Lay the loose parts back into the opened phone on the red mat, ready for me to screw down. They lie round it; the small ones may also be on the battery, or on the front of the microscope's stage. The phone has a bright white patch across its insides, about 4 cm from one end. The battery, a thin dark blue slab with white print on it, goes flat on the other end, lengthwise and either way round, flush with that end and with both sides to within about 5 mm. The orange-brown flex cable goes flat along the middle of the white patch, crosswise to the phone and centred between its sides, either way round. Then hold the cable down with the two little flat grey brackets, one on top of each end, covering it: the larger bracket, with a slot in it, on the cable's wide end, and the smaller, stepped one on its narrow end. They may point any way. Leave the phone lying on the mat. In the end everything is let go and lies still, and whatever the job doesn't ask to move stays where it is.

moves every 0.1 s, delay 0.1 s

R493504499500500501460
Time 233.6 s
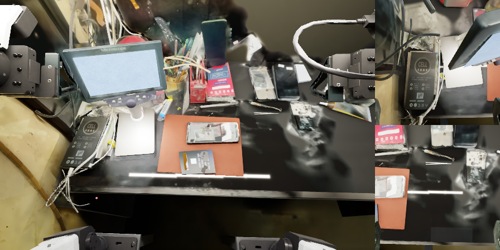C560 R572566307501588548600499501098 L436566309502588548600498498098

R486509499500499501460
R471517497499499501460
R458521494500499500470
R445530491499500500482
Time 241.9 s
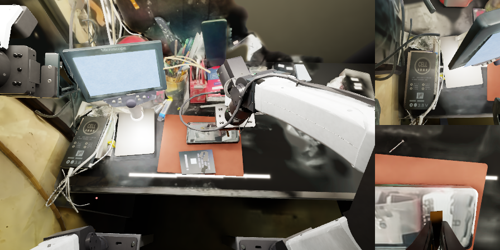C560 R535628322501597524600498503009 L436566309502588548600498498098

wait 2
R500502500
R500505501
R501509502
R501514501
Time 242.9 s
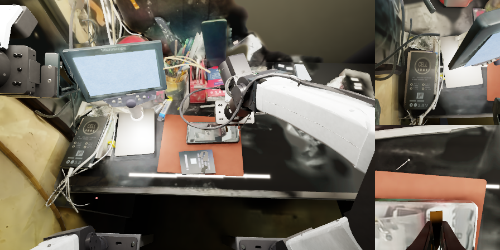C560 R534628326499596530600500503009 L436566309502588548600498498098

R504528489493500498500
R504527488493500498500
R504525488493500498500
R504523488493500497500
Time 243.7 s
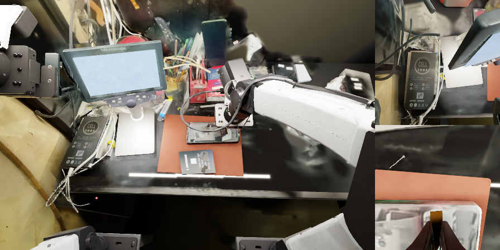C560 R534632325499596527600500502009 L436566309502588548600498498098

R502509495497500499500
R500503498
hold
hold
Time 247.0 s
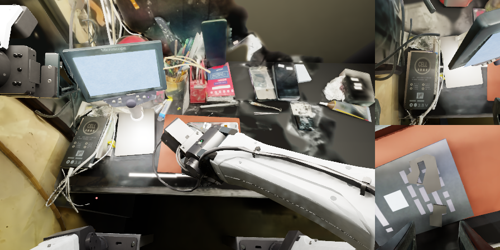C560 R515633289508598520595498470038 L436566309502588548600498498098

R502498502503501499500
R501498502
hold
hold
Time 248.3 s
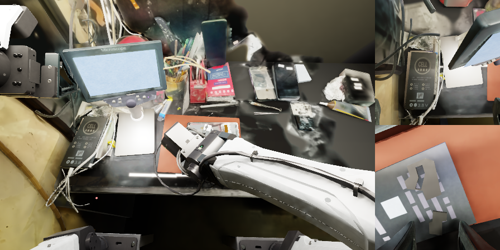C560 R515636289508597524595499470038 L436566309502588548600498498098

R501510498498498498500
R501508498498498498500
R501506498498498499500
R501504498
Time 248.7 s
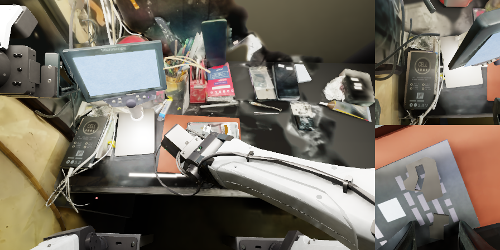C560 R515637289509597524595499470038 L436566309502588548600498498098

R501504498
R501504498
R502504498
R502504498
R502504498
R501504498498499499469
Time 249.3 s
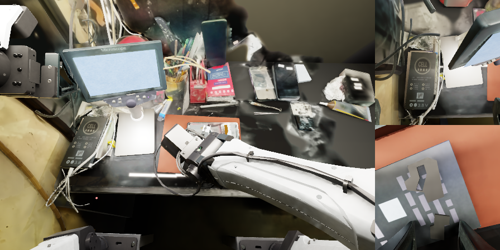C560 R515637289508597524596499471038 L436566309502588548600498498098

R502504498498499499469
R503504497498500499487
R503504496
R503504496
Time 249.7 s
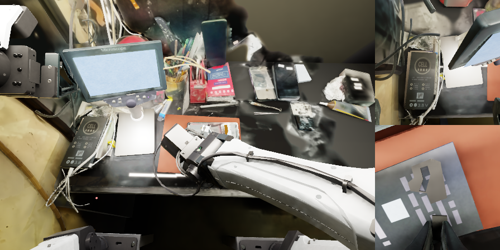C560 R514637290508597525596499472011 L436566309502588548600498498098

R503504497
R500497499501500501500
R498490501503500503500
R497479504506500505500
R495468507508500508500
R504461519508495506500
R515460529506489503500
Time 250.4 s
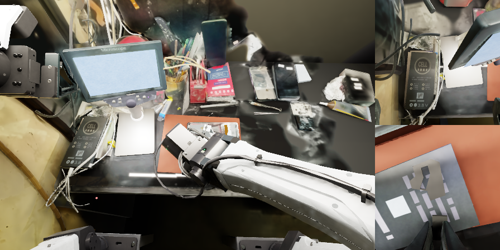C560 R515634290505596527596502473011 L436566309502588548600498498098

R527467544503480500500
R530470555502472499500
R530477557501465499500
R527486554499460498500
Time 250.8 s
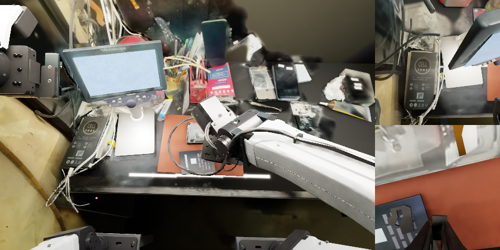C560 R529628304504597526599500488011 L436566309502588548600498498098

R516494537499462499500
R504495526500465501500
R495491518503475503500
R490489518505484504500
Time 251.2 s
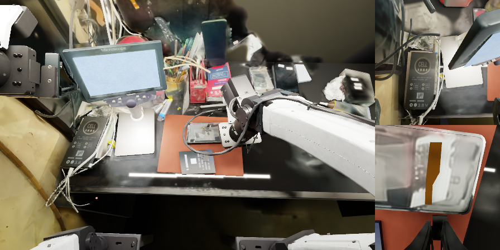C560 R537632310500598519599497516011 L436566309502588548600498498098

R491486517506492504500
R492485516506496504500
R493484515506498504500
R494484516506499504500
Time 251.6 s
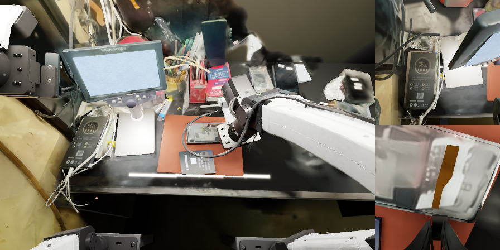C560 R536632310498598518596498526011 L436566309502588548600498498098

R494484516506500504500
R494484516506500503500
R495486513505500503500
R497491507504500502500
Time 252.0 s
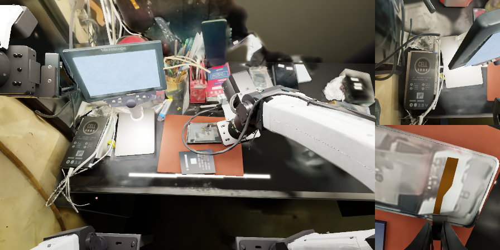C560 R535630313496598521596499527011 L436566309502588548600498498098

R498494503
R499496501
R500496501
R500496501
R500496501
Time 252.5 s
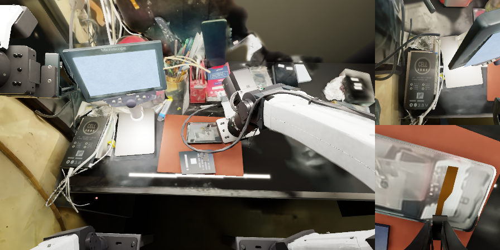C560 R534629314495597522596499527011 L436566309502588548600498498098

R500498500
hold
hold
hold
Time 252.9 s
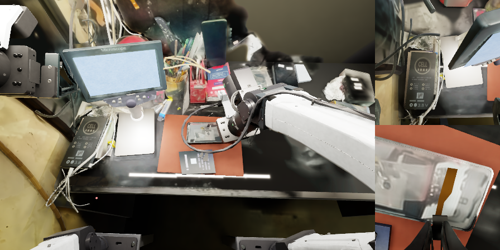C560 R534628314494597523596499527011 L436566309502588548600498498098

hold
R500504499
R500507499
R501511498
R502516495
R503520492496500498500
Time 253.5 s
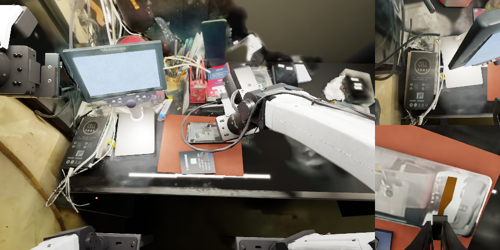C560 R534628316493596527596499527011 L436566309502588548600498498098

R503521490495500498500
R503521491495500498500
R504521490494500498500
R504520490494500498500
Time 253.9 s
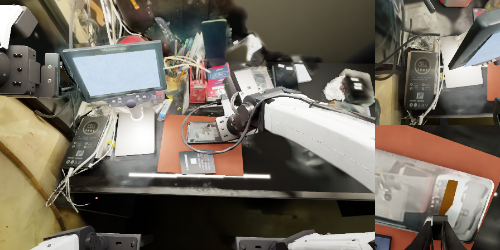C560 R533629317493596528596499527011 L436566309502588548600498498098

R504519490494500498500
R504518490494500498500
R503517490494500498500
R504517490494500498500
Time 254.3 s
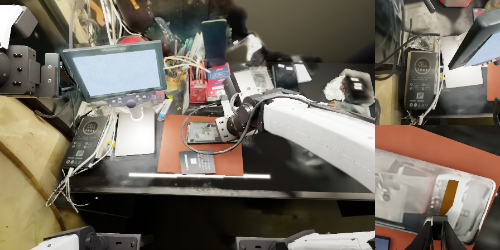C560 R534630316493596528596499527011 L436566309502588548600498498098

R504517490494500498500
R503514492495500498500
R501507496
R501502498
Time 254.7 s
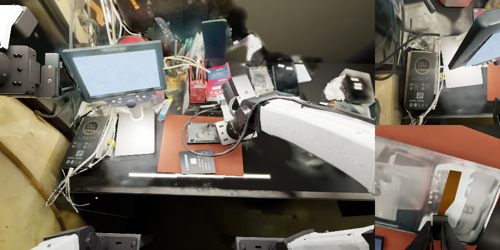C560 R534634314494597524596499527011 L436566309502588548600498498098

hold
hold
R500501499500500500530
R500500499500500500530
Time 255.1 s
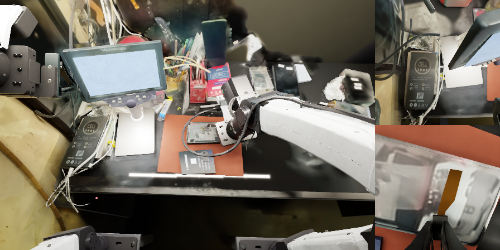C560 R534634314495597523596499527024 L436566309502588548600498498098

R500500499500500500516
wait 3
R499494502502500501500
R499489503504500501500
R498481505507500502500
R497473507510500503500
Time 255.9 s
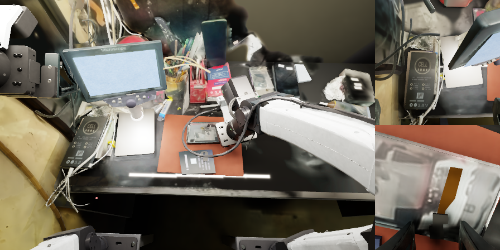C560 R534634314494597523596499527039 L436566309502588548600498498098

R488471500508503503512
R480474491505507503512
R469482478501512502506
R462485474499518501500
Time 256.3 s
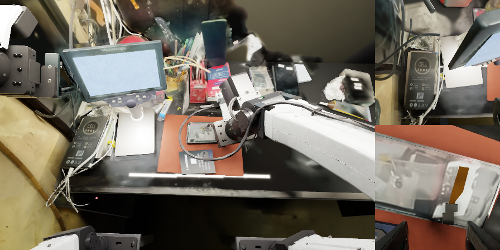C560 R530628311492596527597501526051 L436566309502588548600498498098

R463493474499522500500
R465498480500525500500
R476504491502525499500
R486511498502523499500
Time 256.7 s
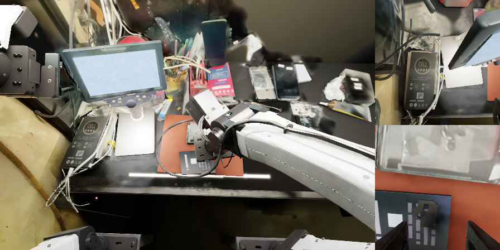C560 R517630299498598521599500511051 L436566309502588548600498498098

R494509504503517499500
R497506507504511500500
R498502506503507499500
R500501504503504498500
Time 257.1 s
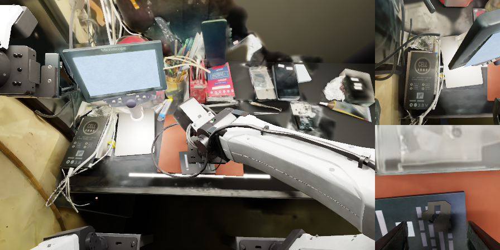C560 R515633299501598522600500499051 L436566309502588548600498498098

R500501503502503498500
R500499503503502499500
R500499503502502499500
R500500503502502498500
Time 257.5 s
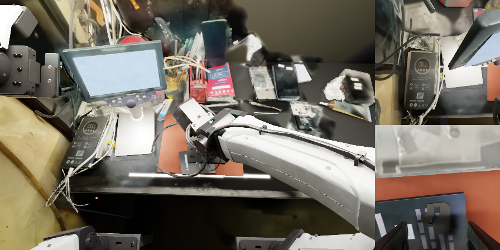C560 R516633299501598522600499497051 L436566309502588548600498498098

R500499503
R499499502
R499498502
R499498502
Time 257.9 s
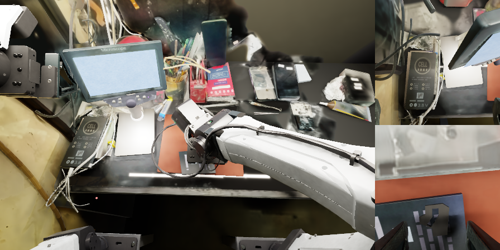C560 R516633299503597523600498495051 L436566309502588548600498498098

R499498502
R498498502
R498498502
R498498502
R499498501
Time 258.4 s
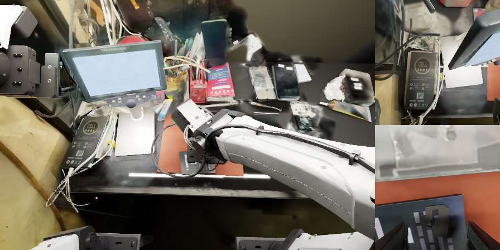C560 R516633300503597524600498495051 L436566309502588548600498498098

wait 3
R500502499
R500505499
R500508498
R500512497
R502514496
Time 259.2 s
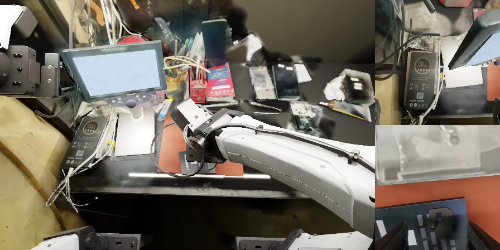C560 R515633301502597525600499495051 L436566309502588548600498498098

R504515493
R505515492
R505515493
R505513493
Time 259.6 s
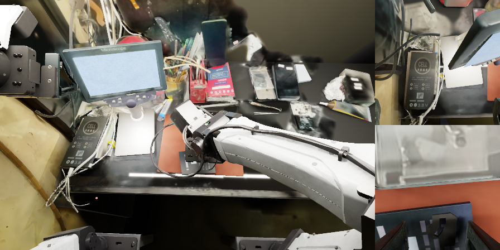C560 R514635301502597525600499495051 L436566309502588548600498498098

R506511492
R505509493
R505508493
R505508493
R505508493
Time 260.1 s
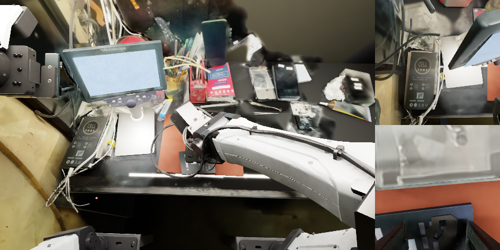C560 R515637301502597525600499495051 L436566309502588548600498498098

R504506495
R502504496
R502504496
R502504496499500500470
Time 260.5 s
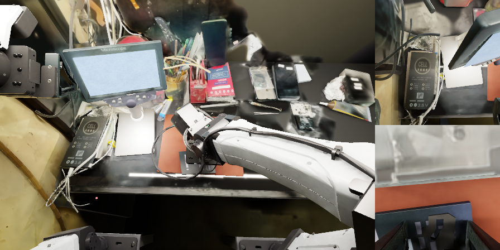C560 R515637300503597524600498495051 L436566309502588548600498498098

R503504496499500500470
R505504495498501499485
R505504495498501499495
R505504496498501499495
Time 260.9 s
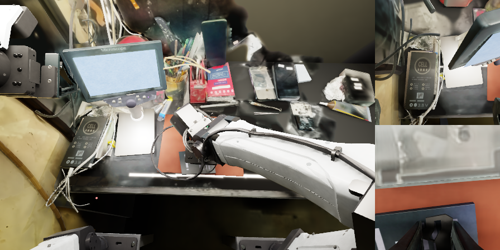C560 R514637301502597525600499495027 L436566309502588548600498498098

R505504495498500499495
R504497498501500500505
R502490500503500502500
R500479502505500504500
R496468506508500506500
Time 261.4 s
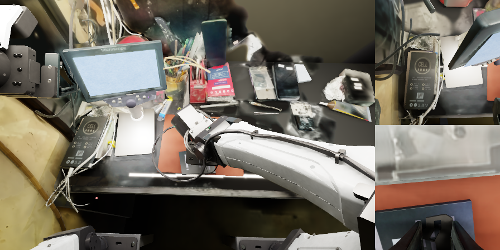C560 R515637300502597526600500495027 L436566309502588548600498498098

R500462511507497505500
R505463513505494502500
R514469527503484500500
R520472541503474500500
